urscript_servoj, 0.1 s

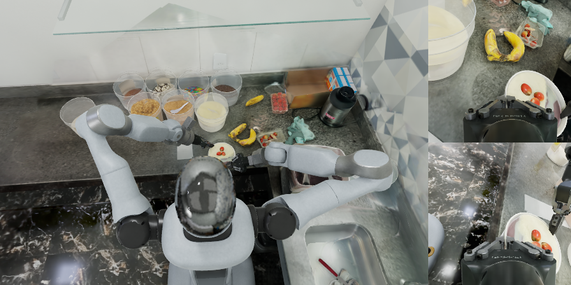R joints -124 -24 60 126 34 1 -21, 345 -97 244, 19 69 -70, 90 16 40, 5. L joints 125 70 -56 -103 -131 5 17, 464 -47 243, 15 -64 -75, -78 -54 32, 4. Camera -187 -7 1390, 50 -3 -86, -6 -100 0
servoj([-2.1723, -0.4140, 1.0489, 2.1935, 0.5944, 0.0123, -0.3679]) # right
rq_move(243) # right
servoj([2.1858, 1.2153, -0.9777, -1.7907, -2.2804, 0.0883, 0.2882]) # left
rq_move(245) # left

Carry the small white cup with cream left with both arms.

servoj([-2.1433, -0.4692, 1.1044, 2.2148, 0.6623, -0.0257, -0.3726]) # right
rq_move(255) # right
servoj([2.1043, 1.1585, -0.9471, -1.8271, -2.2658, 0.1185, 0.3136]) # left
rq_move(255) # left
